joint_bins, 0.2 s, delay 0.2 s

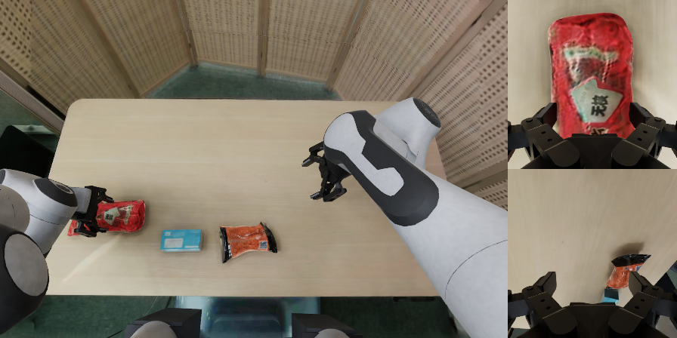R joints 10 -4 -10 -138 32 123 12, 449 -162 203, -11 46 -88, -97 -22 0, 85. L joints 3 16 28 -144 -38 144 107, 365 451 28, 0 -27 -96, -100 -3 1, 85. Camera 206 -20 903, 36 1 -93, 4 -100 0

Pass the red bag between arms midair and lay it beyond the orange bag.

128 128 128 128 128 128 128 255 137 132 130 134 126 125 128 254
